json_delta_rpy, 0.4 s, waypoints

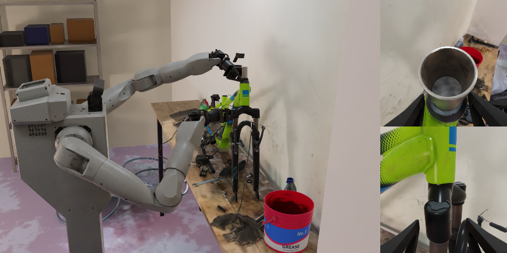R 747 58 422, 94 34 -2, 34 -91 23, 54. L 823 136 569, 44 -81 -40, -83 -53 15, 50. Base. Camera 206 -1832 1067, 16 93 -34, 98 -17 0

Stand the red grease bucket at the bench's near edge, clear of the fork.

{"right": {"position": {"x": -46.2, "y": -27.9, "z": -2.4}, "rotation": {"roll": 0.2, "pitch": 0.9, "yaw": 0.2}, "grip": 0.61}, "left": {"position": {"x": -21.0, "y": 41.6, "z": 3.7}, "rotation": {"roll": -0.3, "pitch": 0.0, "yaw": 0.9}, "grip": 0.56}}
